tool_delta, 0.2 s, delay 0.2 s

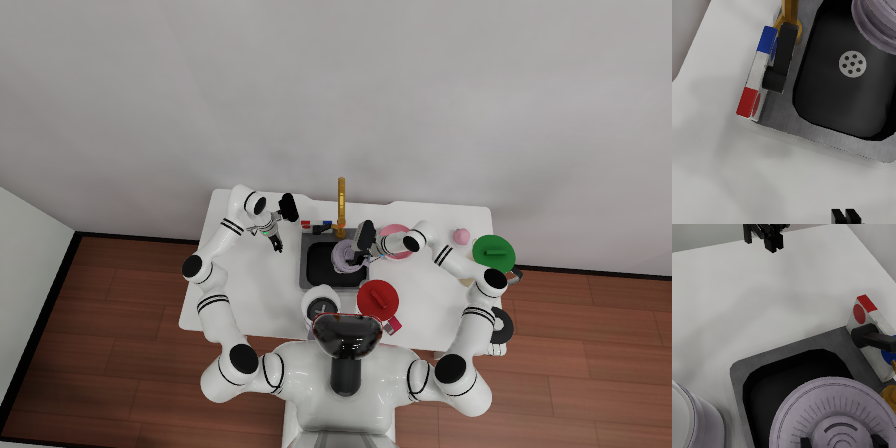R 51 1154 416, -50 85 16, 31 0 95, 50. L -198 1132 446, 8 100 3, 30 0 -96, 4. Camera 1345, 0 91 42, 100 0 0

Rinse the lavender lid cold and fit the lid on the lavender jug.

R500500500500500500460 L500500500500500500501
